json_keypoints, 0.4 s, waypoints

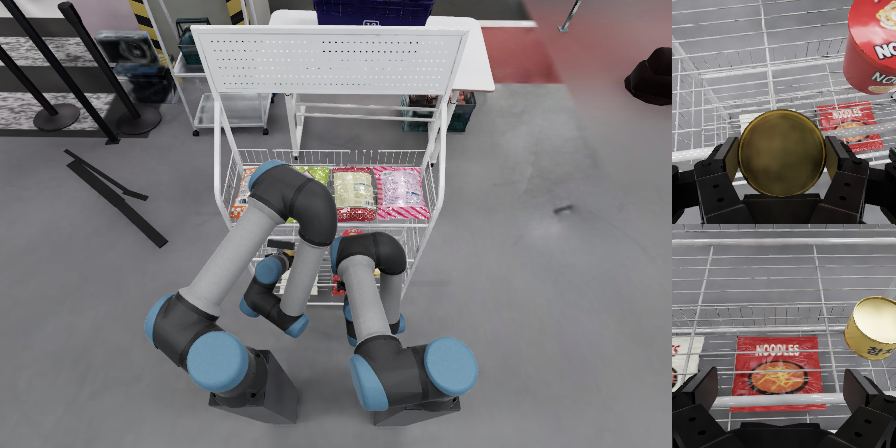R 470 -73 -447, 71 -3 -71, -4 -100 1, 85. L 454 185 -192, 57 -8 -82, -12 -99 1, 59. Camera -150 -9 1033, 53 1 -85, 2 -100 0
{"right": {"points": [385.0, -68.9, -362.0, 471.9, -20.5, -447.2, 468.0, -125.3, -446.2]}, "left": {"points": [385.5, 194.3, -93.1, 448.8, 146.3, -191.2, 458.3, 224.3, -191.8]}}

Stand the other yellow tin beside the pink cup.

{"right": {"points": [396.4, -93.3, -368.2, 488.4, -55.3, -453.3, 472.1, -159.0, -452.4]}, "left": {"points": [413.9, 193.7, -92.6, 480.4, 168.1, -191.1, 484.0, 206.3, -191.0]}}
